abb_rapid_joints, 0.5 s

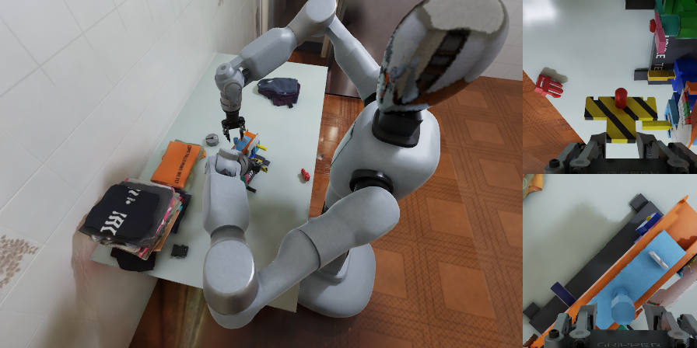R joints 52 70 -95 86 -146 12 70, 506 -80 263, 1 0 -100, -79 -62 -1, 46. L joints -42 -35 93 -113 114 -16 -38, 367 -4 263, -8 -70 -71, 99 -12 1, 30. Camera 134 540 1041, 21 -53 -82, -93 -38 0
T_ROB_R: MoveAbsJ [51.7,70.0,-94.9,86.1,-146.2,11.8,69.6], vmax, fine, tool0;
T_ROB_R: g_MoveTo 46.3;
T_ROB_L: MoveAbsJ [-41.7,-35.4,92.9,-113.4,114.2,-16.4,-38.0], vmax, fine, tool0;
T_ROB_L: g_MoveTo 29.6;

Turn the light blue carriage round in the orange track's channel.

T_ROB_R: MoveAbsJ [52.3,71.2,-97.4,86.0,-144.4,10.9,67.8], vmax, fine, tool0;
T_ROB_R: g_MoveTo 0.0;
T_ROB_L: g_MoveTo 0.0;
